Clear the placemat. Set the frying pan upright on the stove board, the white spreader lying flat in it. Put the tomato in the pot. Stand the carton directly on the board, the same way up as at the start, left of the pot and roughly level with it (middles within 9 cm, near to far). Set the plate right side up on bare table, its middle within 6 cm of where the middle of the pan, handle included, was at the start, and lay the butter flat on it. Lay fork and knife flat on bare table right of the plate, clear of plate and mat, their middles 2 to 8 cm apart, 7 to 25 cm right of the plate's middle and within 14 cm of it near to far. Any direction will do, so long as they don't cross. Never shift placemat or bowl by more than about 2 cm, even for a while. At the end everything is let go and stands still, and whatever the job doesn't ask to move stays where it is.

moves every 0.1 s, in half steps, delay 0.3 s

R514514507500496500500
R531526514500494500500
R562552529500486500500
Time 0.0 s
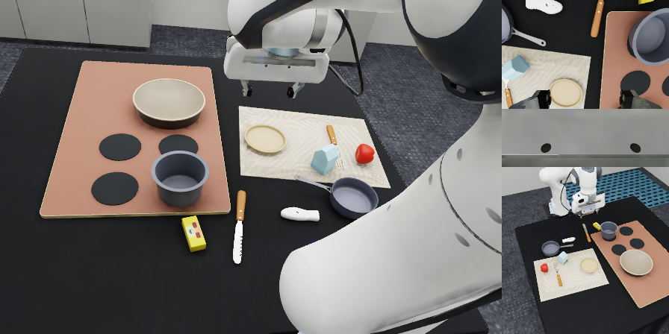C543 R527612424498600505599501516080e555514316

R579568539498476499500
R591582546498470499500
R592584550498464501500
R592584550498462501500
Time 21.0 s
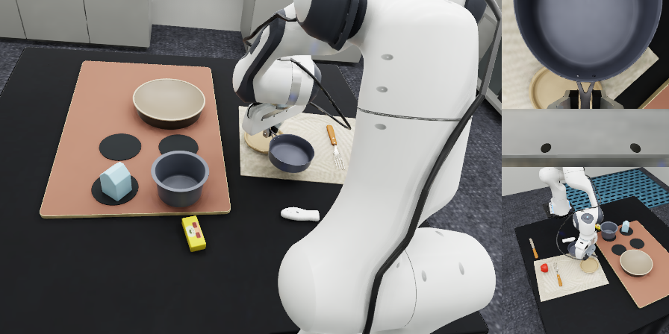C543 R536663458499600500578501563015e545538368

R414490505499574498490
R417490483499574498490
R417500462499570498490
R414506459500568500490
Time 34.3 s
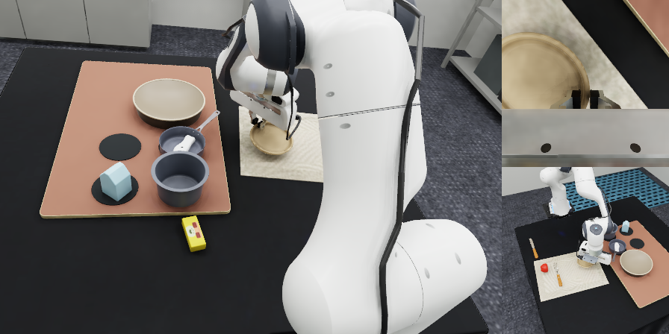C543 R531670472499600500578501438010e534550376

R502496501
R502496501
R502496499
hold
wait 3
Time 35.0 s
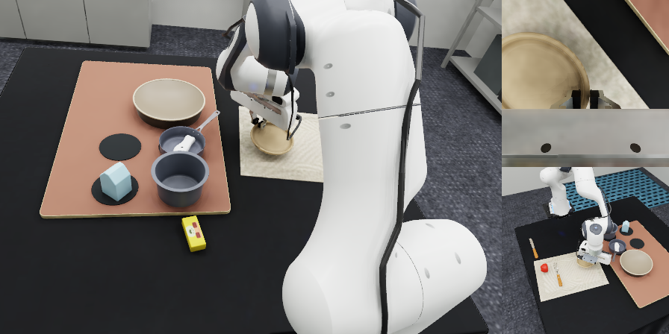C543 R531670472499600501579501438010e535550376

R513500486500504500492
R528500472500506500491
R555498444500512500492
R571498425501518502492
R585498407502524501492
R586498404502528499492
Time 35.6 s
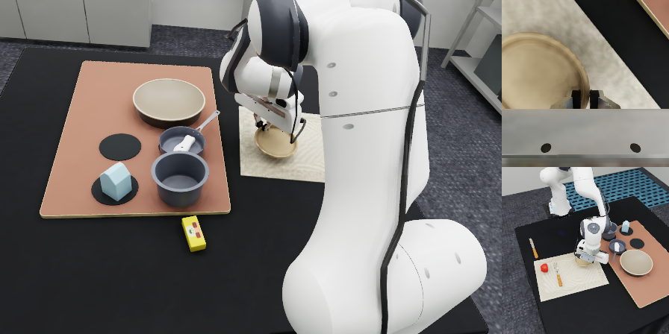C543 R536670468500600500576500435010e536547374

R587500402502530499492
R588498404502530499492
R585504409502528501492
R582508412502526501492
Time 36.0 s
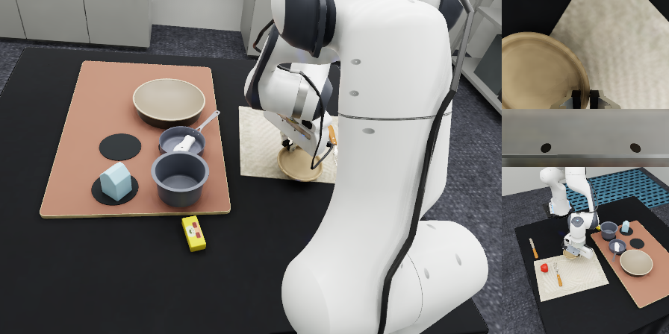C543 R554669448500600500562500422010e542537367

R563524433502518499492
R548534448500512500492
R519538478
R507536496
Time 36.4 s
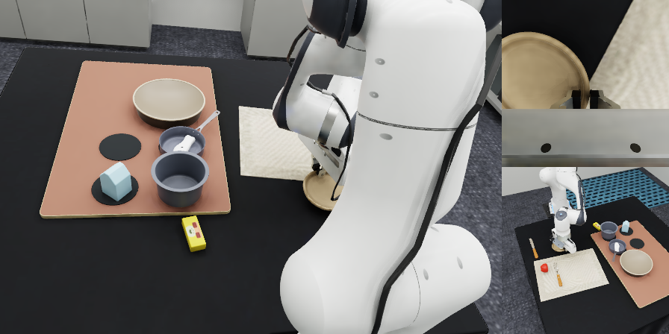C543 R572671429500600500544500410010e548532362

R499522504
R499514504
R499508502502502499516
R499504502502502499516
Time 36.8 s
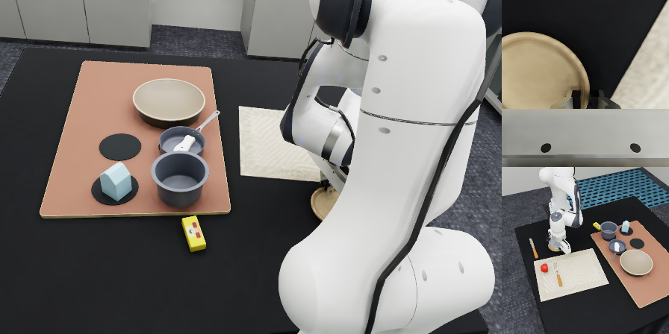C543 R576677424500600500541500409010e551534364

R501502502502500499512
hold
hold
hold
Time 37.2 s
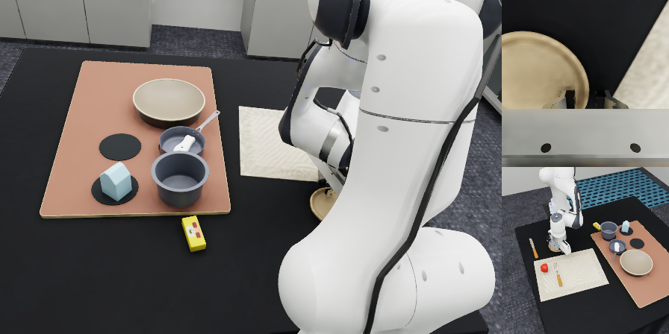C543 R576678424500600500540500409024e551535366

hold
hold
R502482501
R505462505
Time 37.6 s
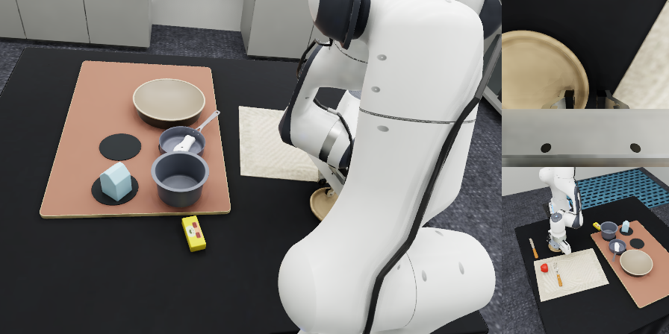C543 R576678424500600501541501409024e551534365

R529438531498506501540
R553430556498510501540
R580442582498512501540
R586456589498514501522
R585468591496514499508
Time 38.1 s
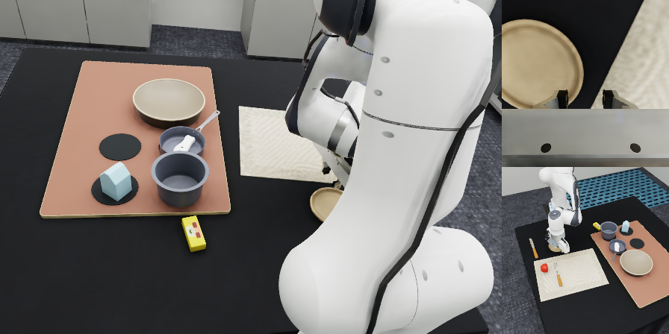C543 R580669429500600502538502408049e551532362

R578470589496512499500
R561474573498510501500
R553480556498508501500
R534488534
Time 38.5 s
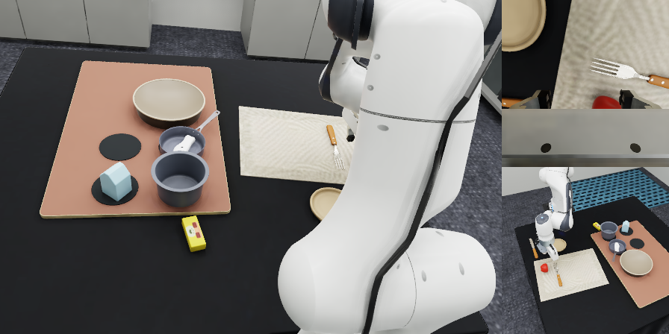C543 R598660447500600501528501404079e555535366

R521490525
R507494511
hold
hold
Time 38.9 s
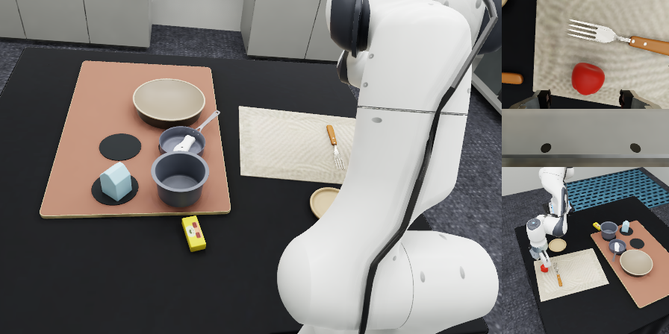C543 R607656458499600501524501403079e559540372

hold
R502522499
R500546500
R501578502
R499590504
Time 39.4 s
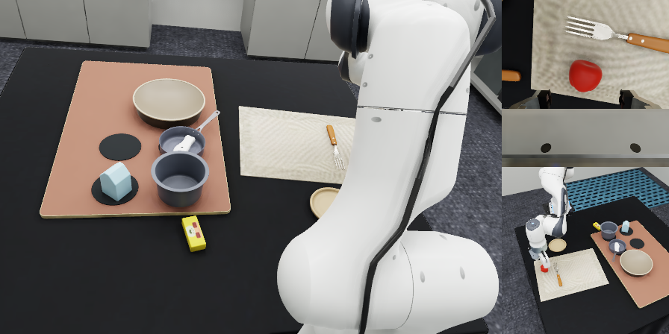C543 R608656458499600500524500403079e559542373

R501568504
R502542506
R499512504502500499485
R501506502502500499485
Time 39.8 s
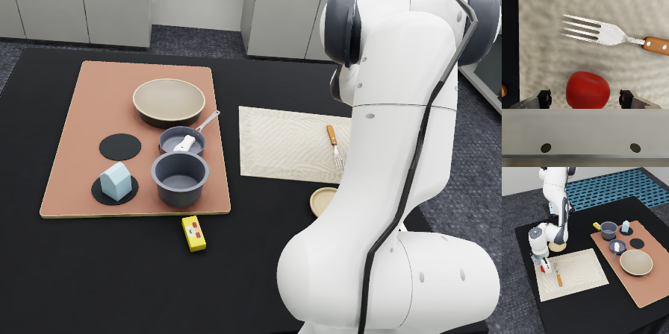C543 R608672458500600499524499403079e560549378

R500504500502500499460
R500502500501500502460
R499500502501500502460
R499500502501500502460
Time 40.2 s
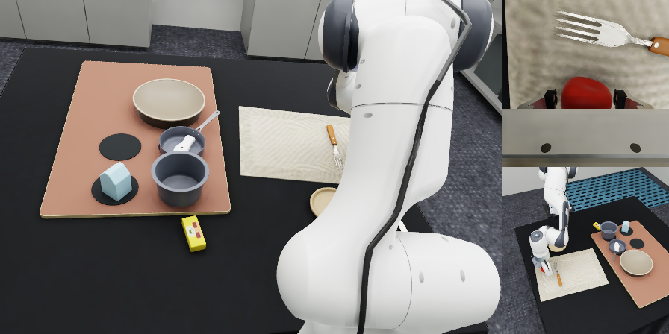C543 R608676458501600500524500403060e560552380

R499500502500500500460
hold
R500486500
R500470500
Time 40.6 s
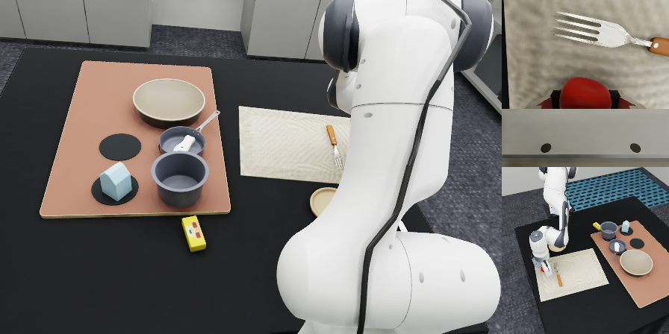C543 R608676458500600500524500403052e560552380

R488456493500498500490
R475454486500496500490
R473470485
R480484489
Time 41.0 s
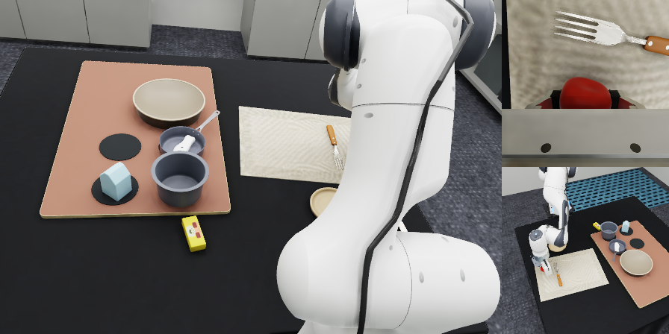C543 R608672459500600501524501403052e560550379

R495496495
hold
hold
hold
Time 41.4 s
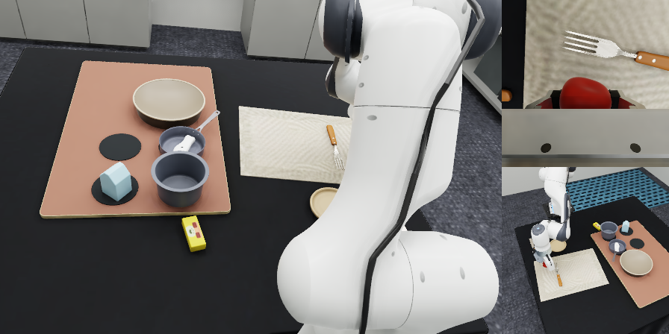C543 R603667457499600501526501403052e558545375

hold
R481496491500498500490
R462492483500496500490
R426486470500492500490
R404482460499488498490
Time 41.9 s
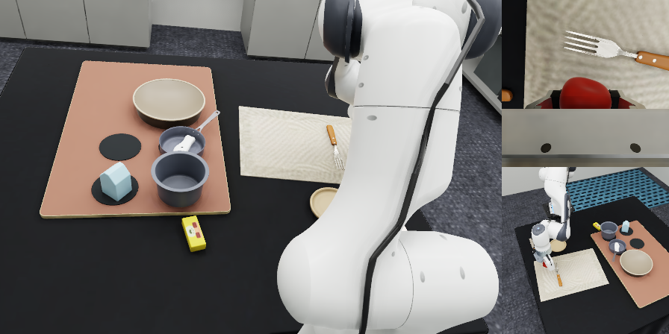C543 R603667457500600501526501403052e557544375

R385478450499484498490
R382478447502484499490
R383476449502482499490
R384478448500480500490
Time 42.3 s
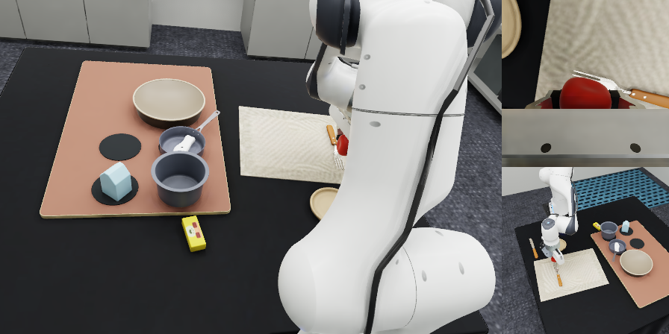C543 R586664450500600500534500406052e552537368

R381478449499480498490
R383478449500480500490
R381478449502478499490
R383476451500478500490
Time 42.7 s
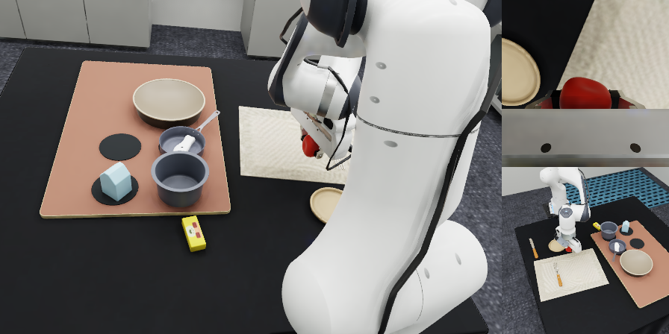C543 R560659440500600500547500412052e545528357

R383476451500478500490
R383478449500478500490
R383478449500480500490
R381478451499480498490
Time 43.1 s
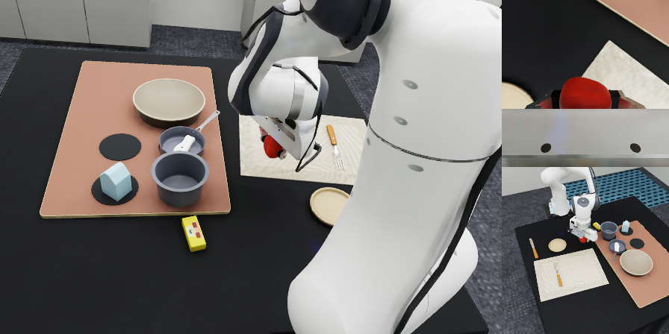C543 R534654429500600501562501422052e542523346

R382478453499482498490
R384480453500484500490
R395494458500488500490
R407506463500490500490
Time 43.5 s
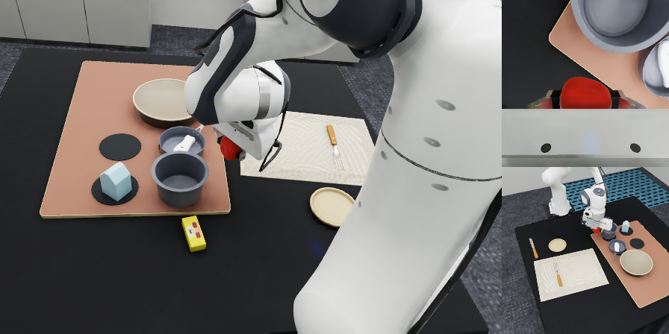C543 R508649419500600501574501433052e540520339

R443540480499492498490
R469564492
R492580502
R497578503
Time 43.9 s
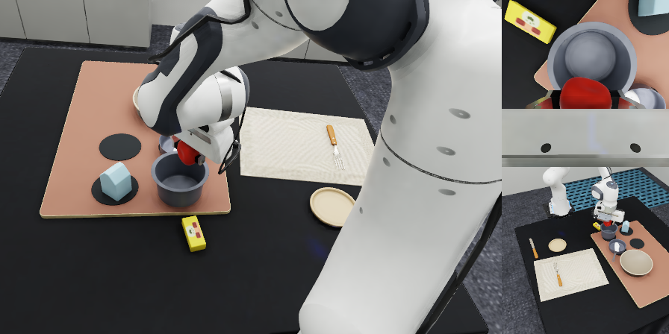C543 R487649410500600501580501440052e535521337

R499556502
R499540504
R497516503
R496510501
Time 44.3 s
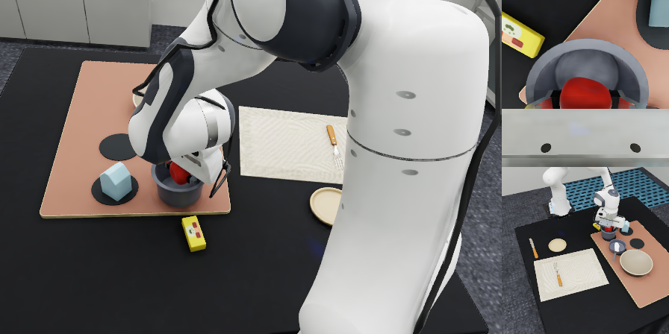C543 R485664409501600501580500441052e526527344

R498504501499498502514
R499502502499498502511
R501500502500500500508
hold
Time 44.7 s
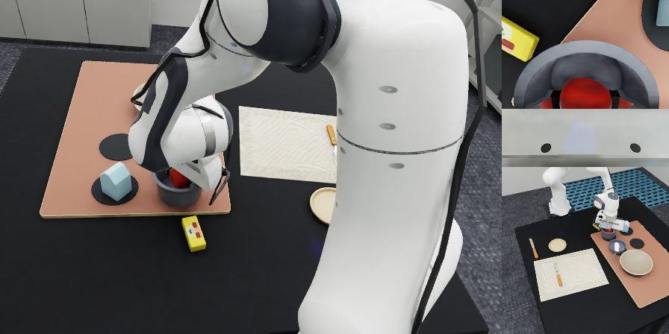C543 R485668409500600501581500441053e524529347

hold
hold
hold
hold
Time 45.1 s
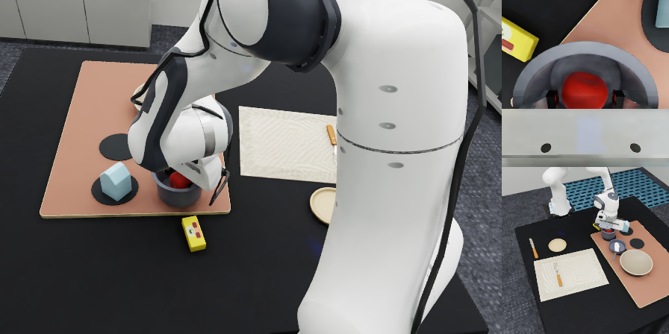C543 R485668409500600501581500441062e524529347

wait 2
R498480501
R498458501
R502428493500494500500
R508416485500486500500
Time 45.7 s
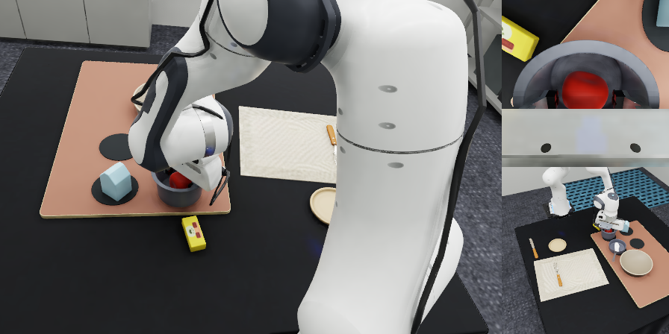C543 R485668409500600501581500441062e524529346

R523438448500464500500
R535464416500446500500
R542494395500434500500
R539504400501428502500
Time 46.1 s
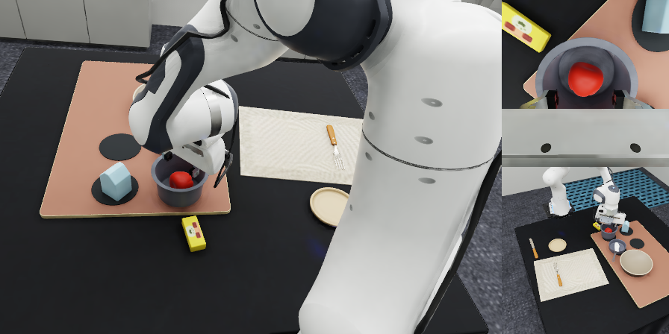C543 R485654407500600501587500450062e532522339

R535532416501430502500
R530554426501432502500
R518570454501446502500
R508572477501460502500
